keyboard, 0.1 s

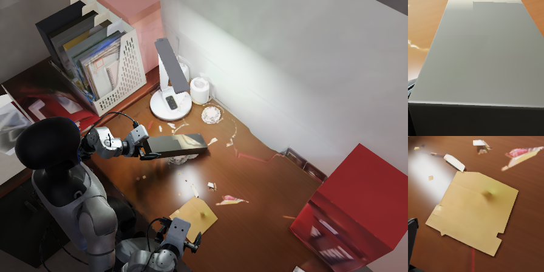R -58 969 313, 29 58 77, 92 6 -39, 82. L -179 1026 621, 75 56 35, 43 0 -90, 69. Camera 1154, 0 84 55, 100 0 0

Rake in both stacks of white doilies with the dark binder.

L> x3
